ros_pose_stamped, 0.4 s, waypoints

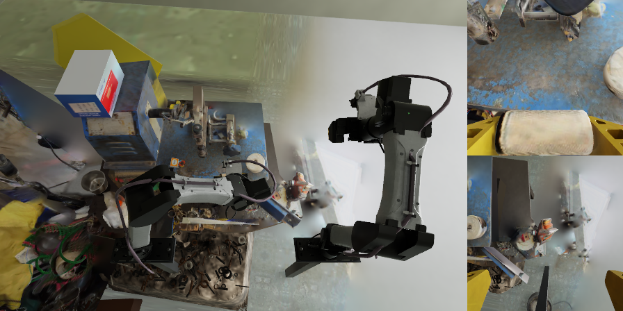R 268 -343 571, 46 4 -89, 2 -100 -3, 93. L 241 19 341, 75 19 -64, 16 -98 -11, 63. Camera -163 -9 1193, 50 1 -86, 0 -100 -1
right_pose: {position: {x: 0.2685, y: -0.3432, z: 0.5710}, orientation: {x: -0.971, y: -0.007, z: -0.238, w: 0.017}}
right_gripper: {position: 0.0927}
left_pose: {position: {x: 0.2413, y: 0.0189, z: 0.3411}, orientation: {x: -0.903, y: -0.049, z: -0.419, w: 0.082}}
left_gripper: {position: 0.0633}

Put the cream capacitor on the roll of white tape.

right_pose: {position: {x: 0.2775, y: -0.3454, z: 0.5708}, orientation: {x: -0.972, y: -0.010, z: -0.235, w: 0.017}}
right_gripper: {position: 0.0937}
left_pose: {position: {x: 0.2882, y: -0.0749, z: 0.3454}, orientation: {x: -0.885, y: -0.097, z: -0.451, w: 0.053}}
left_gripper: {position: 0.0523}
